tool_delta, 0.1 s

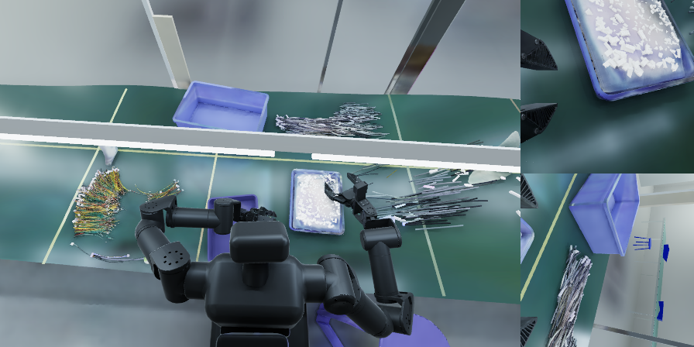R 326 1071 584, -37 30 88, 92 -5 40, 108. L 50 1250 443, 57 80 17, -26 38 -89, 39. Camera 1345, -1 87 49, 100 1 0

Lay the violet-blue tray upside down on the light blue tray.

R500500500 L480508484497495511501
